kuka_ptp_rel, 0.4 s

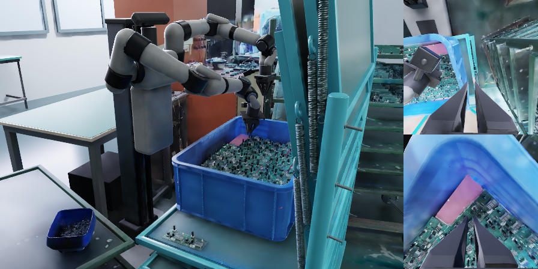R joints -57 -30 -83 -63 -5 37 -70, 277 320 160, -20 13 -97, 69 72 -4, 10. L joints -79 89 -74 -98 -107 -74 19, 278 460 313, 1 4 -100, 6 100 4, 14. Camera 916 -975 666, -54 77 -34, 82 57 0

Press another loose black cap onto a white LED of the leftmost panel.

R: PTP_REL {A1 0.89, A2 -0.08, A3 -0.24, A4 1.05, A5 -0.61, A6 -0.76, A7 0.25}
R: GRIP(9.2)
